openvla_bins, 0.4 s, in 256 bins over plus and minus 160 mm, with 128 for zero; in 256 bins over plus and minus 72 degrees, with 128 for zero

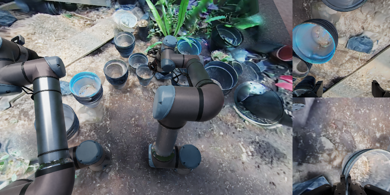R 54 -176 1162, -25 41 88, -96 -20 -18, 5. L -482 -162 802, 1 -1 100, -100 -2 1, 87. Camera 1088, 2 -46 -89

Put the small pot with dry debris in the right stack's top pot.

128 126 124 128 128 128 0 128 128 128 128 128 128 254
